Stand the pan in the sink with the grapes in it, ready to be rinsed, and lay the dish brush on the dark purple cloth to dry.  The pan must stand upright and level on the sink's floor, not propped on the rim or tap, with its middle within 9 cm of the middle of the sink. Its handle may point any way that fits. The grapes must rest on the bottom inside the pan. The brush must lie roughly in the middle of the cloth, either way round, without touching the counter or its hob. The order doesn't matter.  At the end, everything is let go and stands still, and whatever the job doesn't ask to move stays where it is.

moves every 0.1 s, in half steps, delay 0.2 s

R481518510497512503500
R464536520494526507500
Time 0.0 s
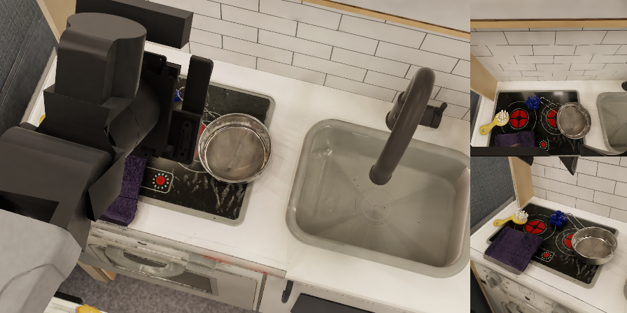C569 R480660321522570568596498472073

R435566535489546512491
R422594544483564516491
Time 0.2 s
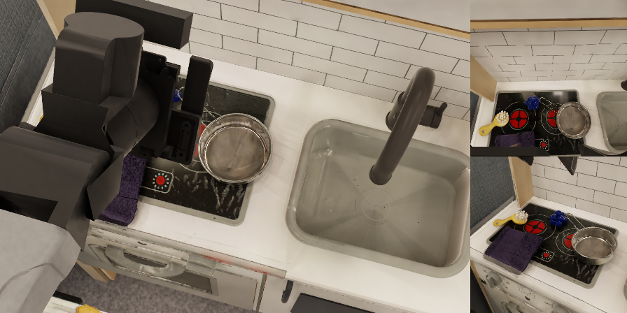C569 R479660322523570568595498470073

R422614546478580519490
R426610545481590518500
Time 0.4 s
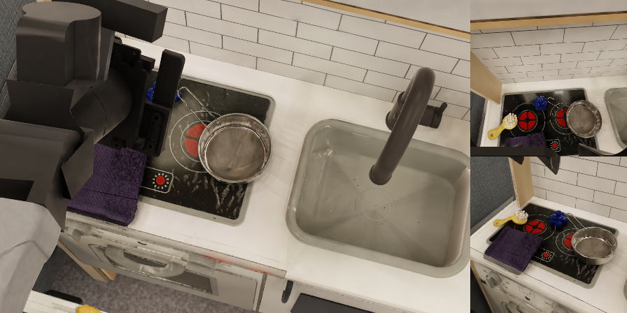C569 R474662324524570567594500466068

R429600541483594516489
R426596537484594514500
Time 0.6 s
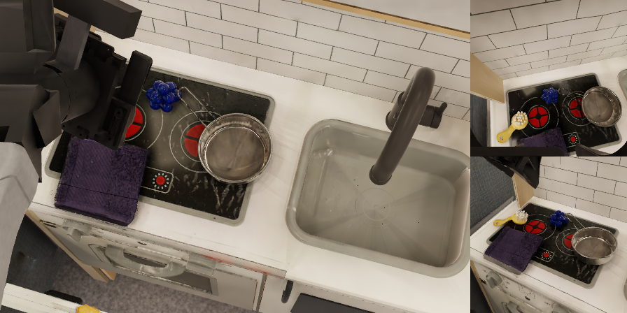C569 R462674330531578555586501450058

R425598532482594514490
R423602525480592513500
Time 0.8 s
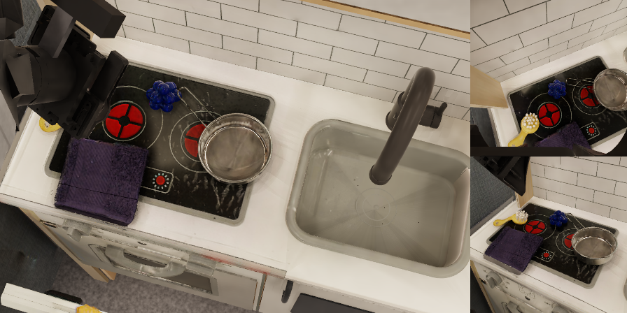C569 R455681335538581545575502433052

R435592512480582511492
R449580499481570510500
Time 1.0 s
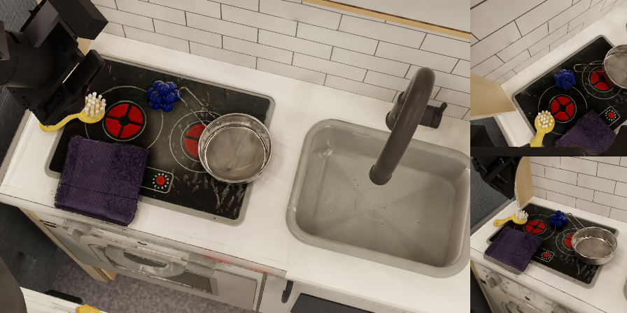C569 R447688341542584534559503420047

R476550481484550504500
R494530476487532501500
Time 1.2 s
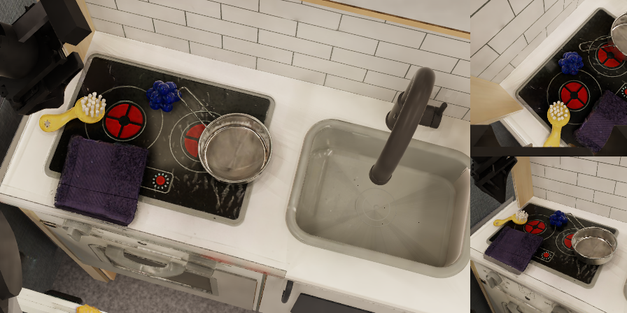C569 R440695345544587523544502410042

R501518471488516499500
R500516477488508499500
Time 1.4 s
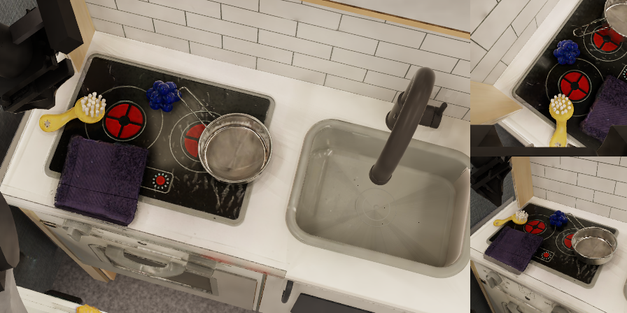C569 R438697345545588517532502405041

R499516481490504499500
R498518485490504499500
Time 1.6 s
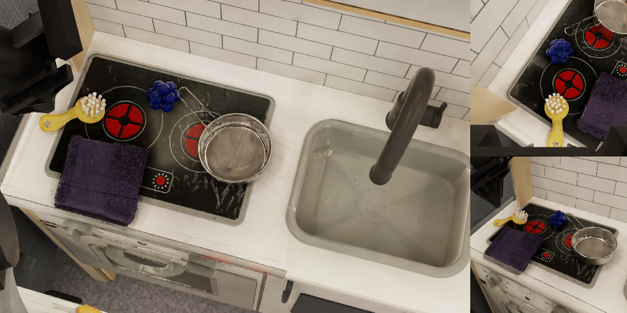C569 R438697344546588515529501404041

R498520485490502499500
R499516489492500500500
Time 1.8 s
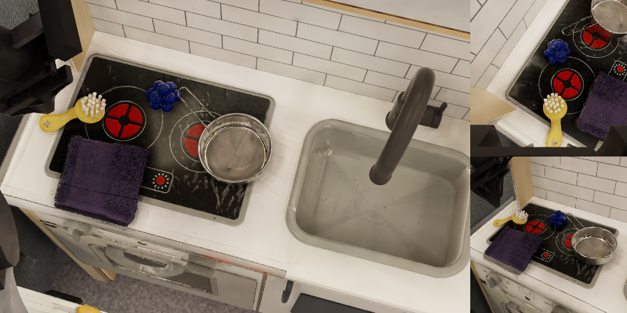C569 R438697344546588513527500404041

R497508495
hold
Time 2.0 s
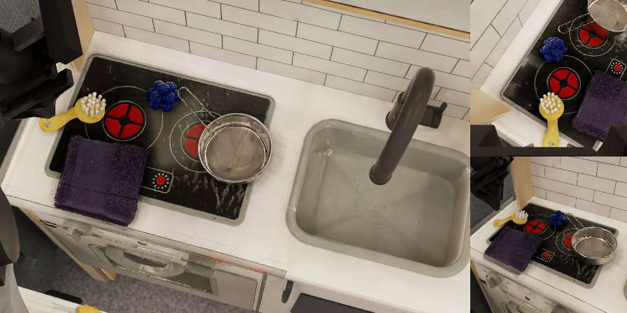C569 R438699343547588510527497404041

hold
hold
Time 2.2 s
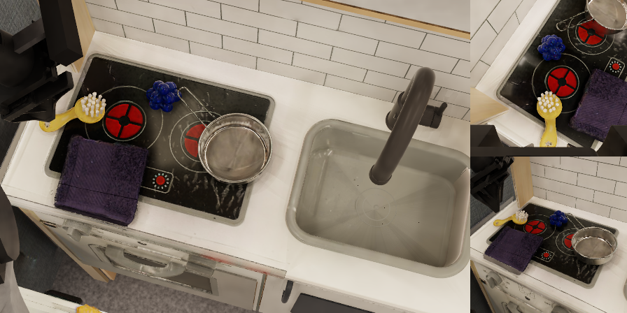C569 R438699342547588509527496404041

hold
R507518504502502501500
R513532505
R517544506
R514540504
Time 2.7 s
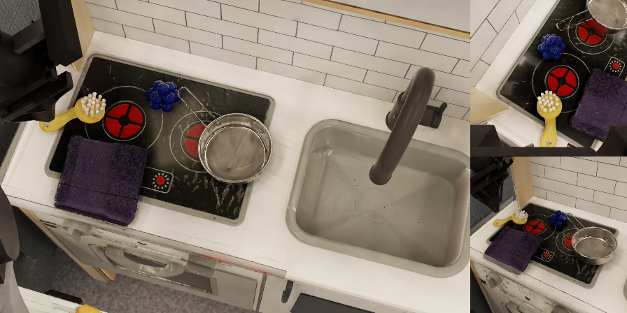C569 R438700342546588510527496404041

R515538506
R517534506
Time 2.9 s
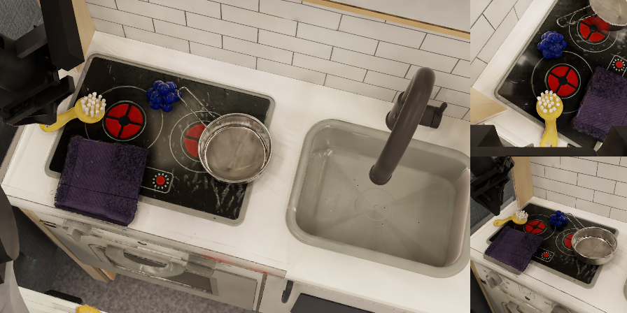C569 R438702342546588509527496404041

R517532505
R516532502
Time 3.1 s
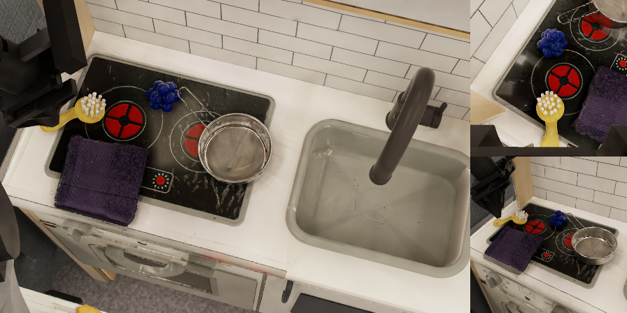C569 R438704342546588510526497404041

R515530504
R516530502
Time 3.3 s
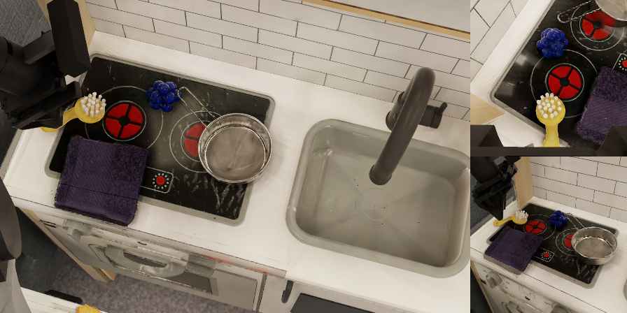C569 R439706343546588510526497403041

R516530502
R515526500
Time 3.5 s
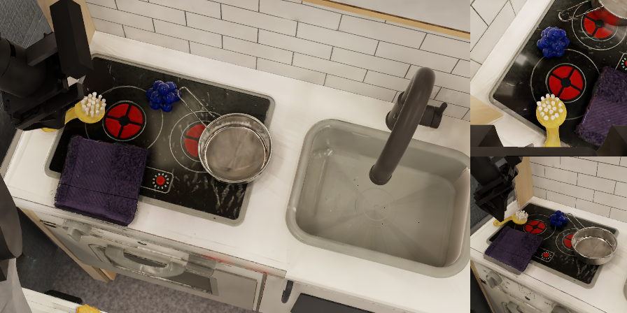C569 R439707343546588510526498403041

R513520499
R511516497
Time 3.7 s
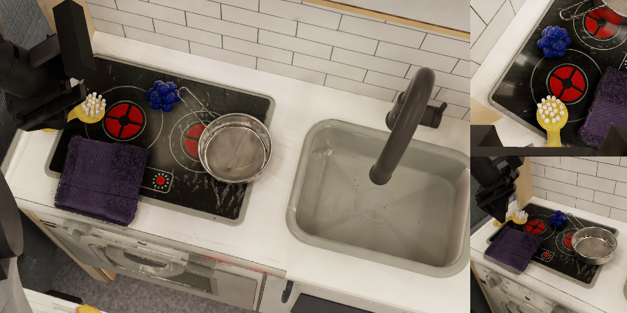C569 R440709343546588510526498403041

R511514497
R512514495
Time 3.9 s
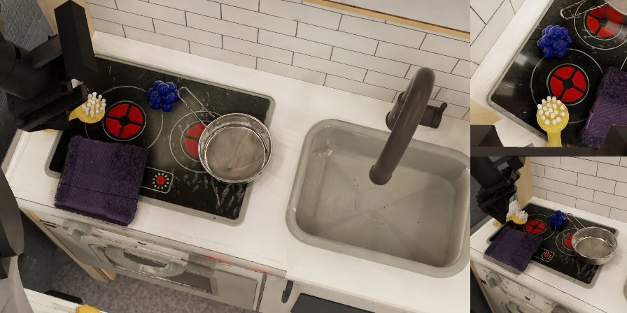C569 R440709344546588510526498403041

R512512495
R511510497
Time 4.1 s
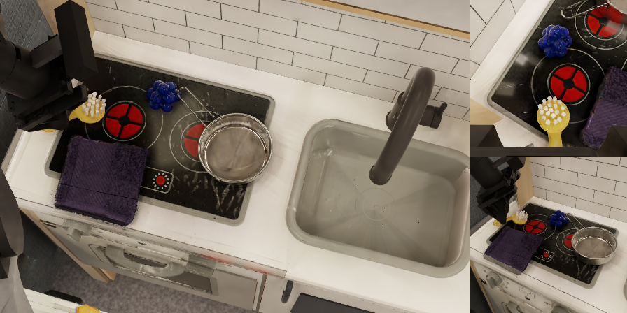C569 R440710344546588511526498403041

R506506500
hold
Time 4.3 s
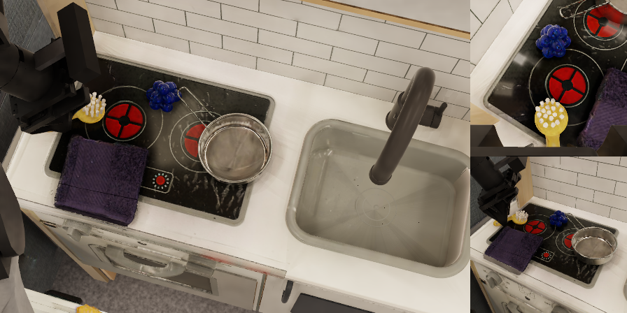C569 R441711343546588510526497403041

hold
hold
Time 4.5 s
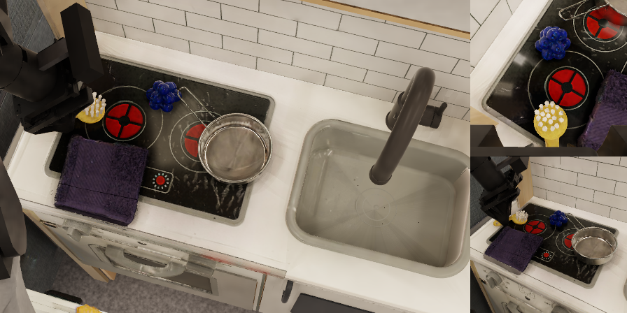C569 R441711343546588510526497404041

hold
hold
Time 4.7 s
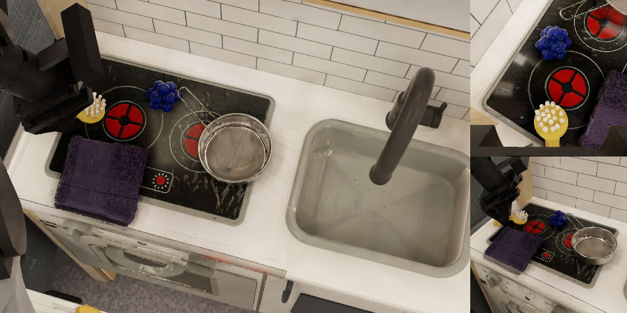C569 R441711343546588510526497404041

R499500498498502499460
R499500498500502500460
R501498498500502500472
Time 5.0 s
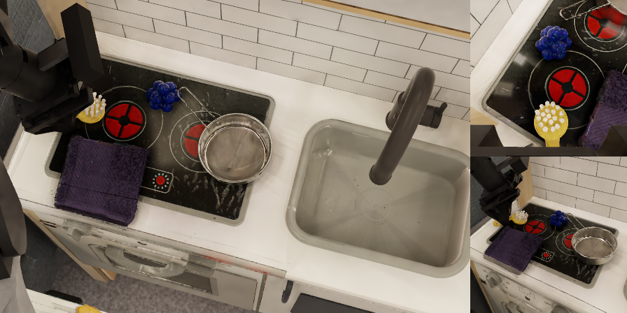C569 R441711343546588510526497404034

R501498498500502500484
R499498498500502500484
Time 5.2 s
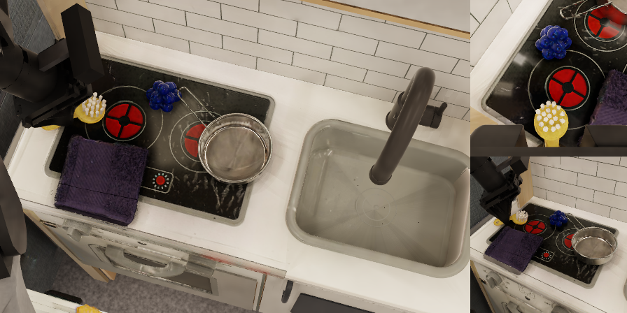C569 R441711343546588510526497404016

R499498498500502500484
R496468484
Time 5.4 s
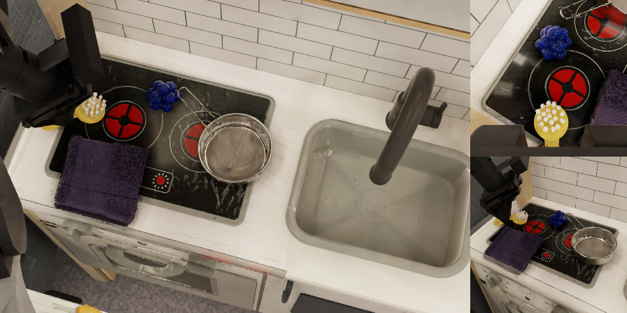C569 R441711343546588510526497404016

R493438471
R509418440
R523400421
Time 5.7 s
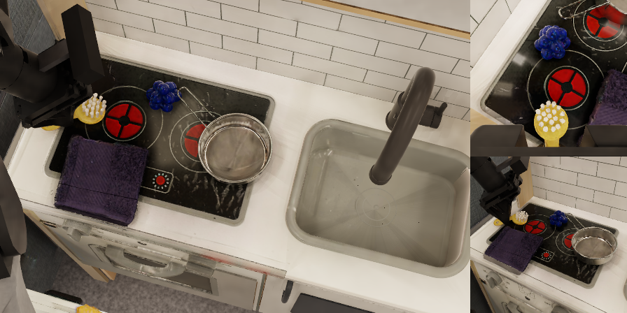C569 R441711342546588508525496403016

R539416415506500502490
R547444423506500502490
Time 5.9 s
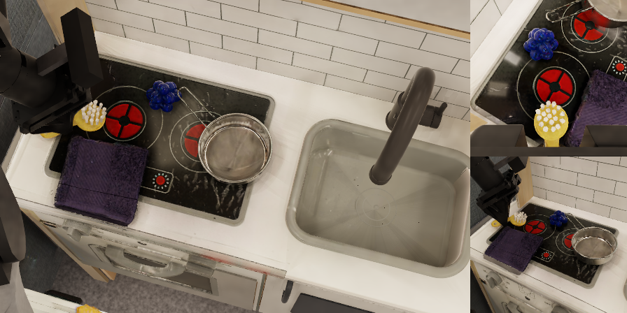C569 R442707337547588506525494403016

R549476438
R539490463
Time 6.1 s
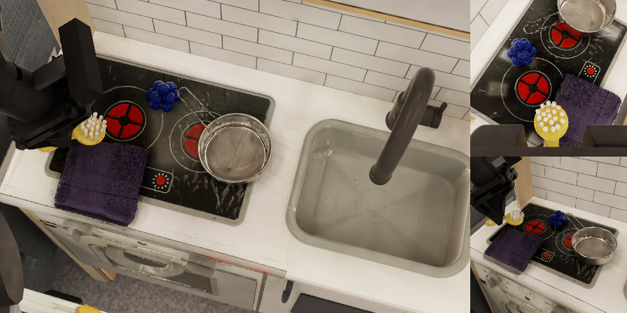C569 R445701330547588507525495403016

R525498482510496501490
R518500496514494502490
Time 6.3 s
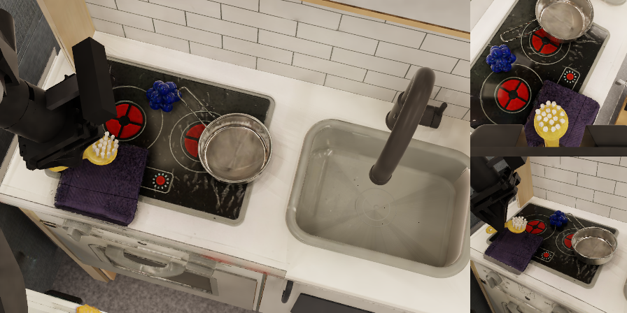C569 R449701322547588504523492403016

R516502494514494502490
R515494504514496502490
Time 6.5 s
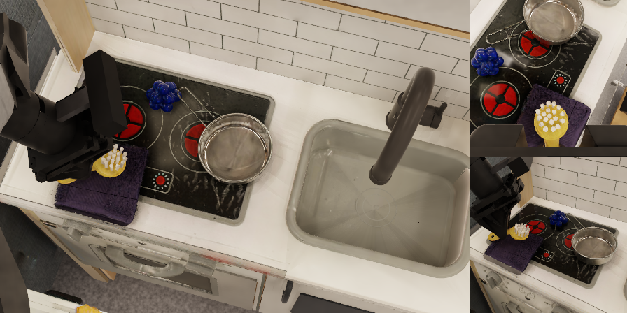C569 R451702319547588503523491403016

R509494515514496502490
R503496521514496502490
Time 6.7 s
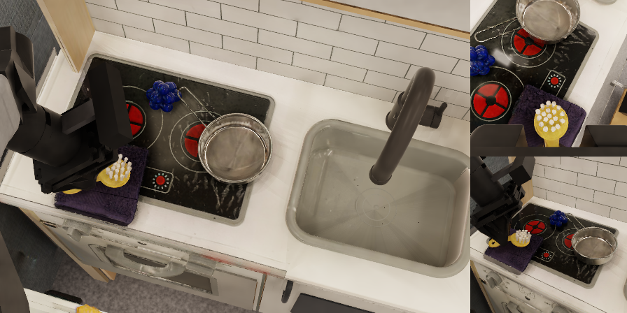C569 R453704317547588503524490403016

R501500519514496502490
R502502517512496501490
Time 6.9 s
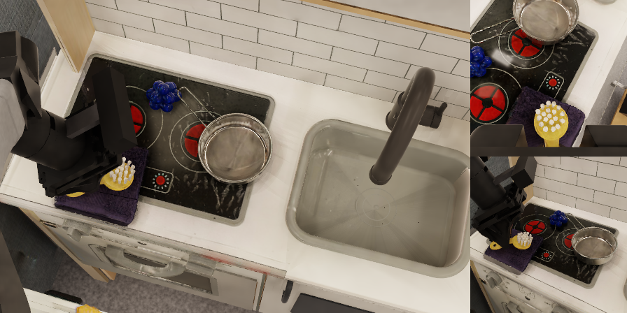C569 R453705317547588504524491403016

R502502515510498501490
R502502517510498501490
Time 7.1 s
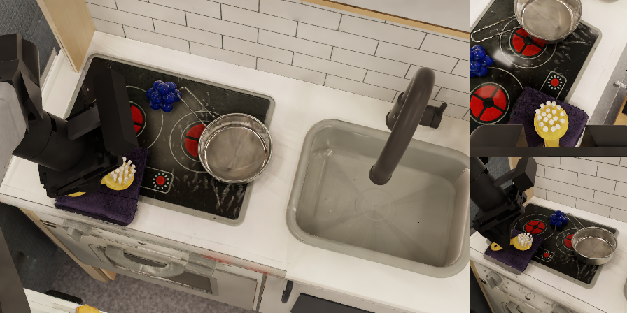C569 R453706317547588505524492403016

R502504517510498503490
R501502513508498502490
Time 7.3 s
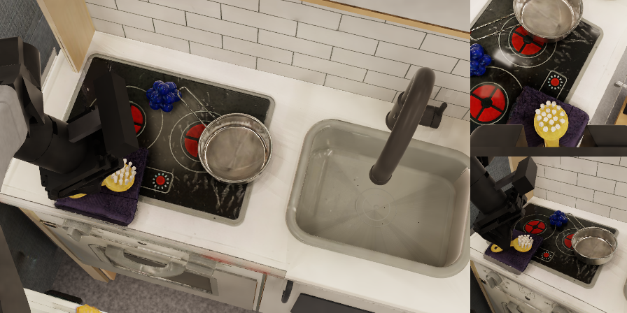C569 R453707317547588506525493403016

R501498513506498502490
R501494513506498500514
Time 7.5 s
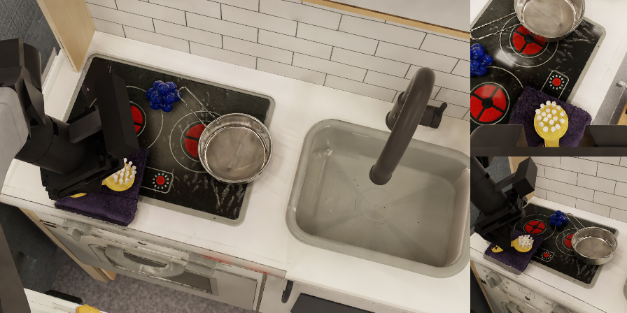C569 R453708318547588506525494403016

R501494511506498500514
R501494511506498500514
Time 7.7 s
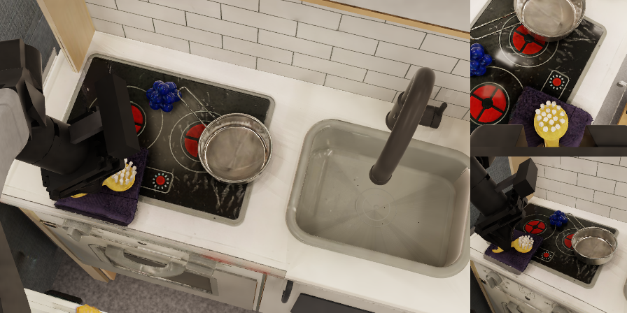C569 R453708318547588507524494403016

R501494511506498500500
R502494509
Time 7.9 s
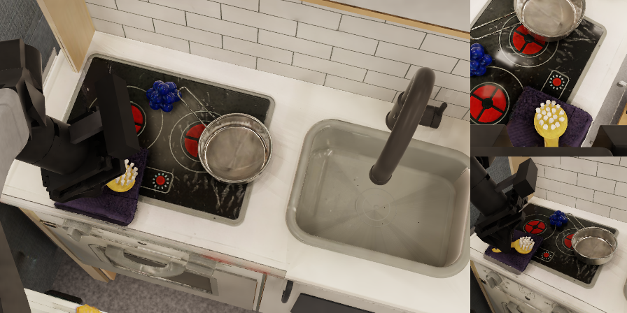C569 R453708318547588507524495403031

R502494507
R503494503
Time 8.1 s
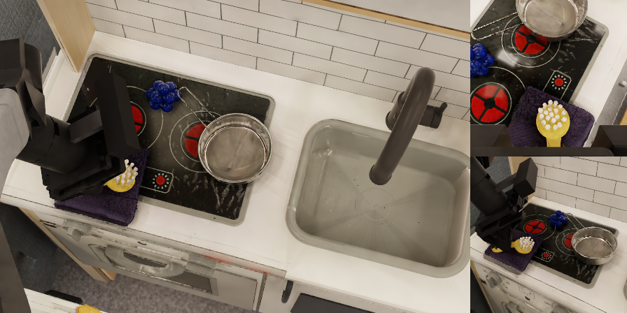C569 R453708318546588508525496403031

R504494501
R502494501
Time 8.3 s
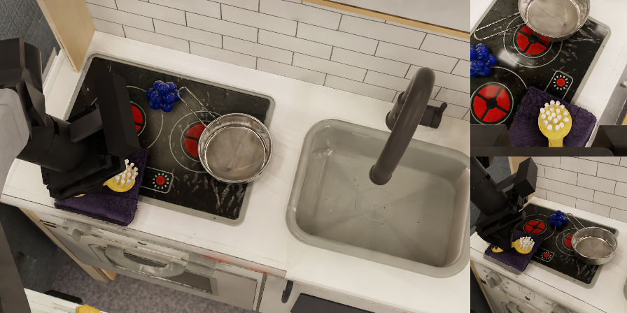C569 R453708319546588509525496403031

R502494501
R502494501
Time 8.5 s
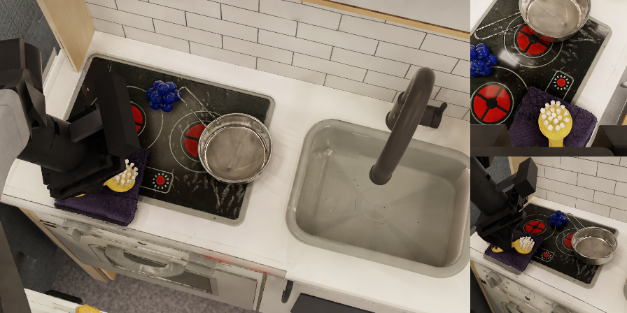C569 R453708319546588509525496403031

R502496501
hold
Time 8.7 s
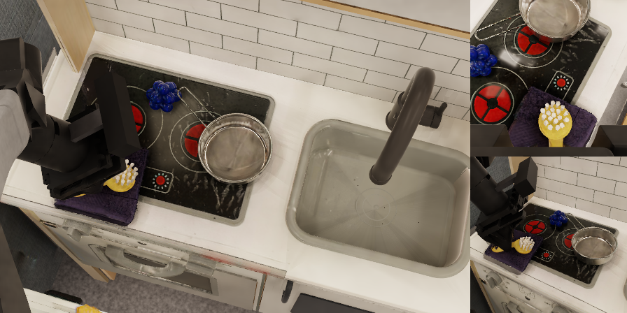C569 R453708319546588509525497403031

hold
hold
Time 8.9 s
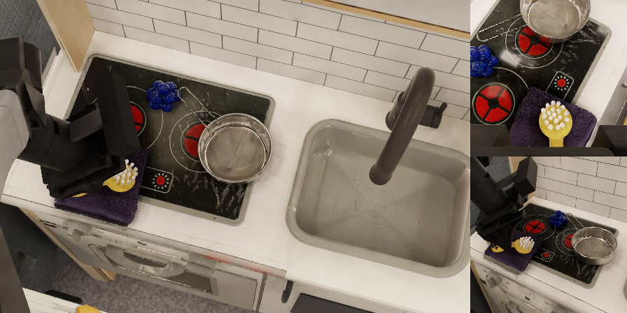C569 R453708319546588510525497403031

R502470501
R501438502
R522430541504486493512
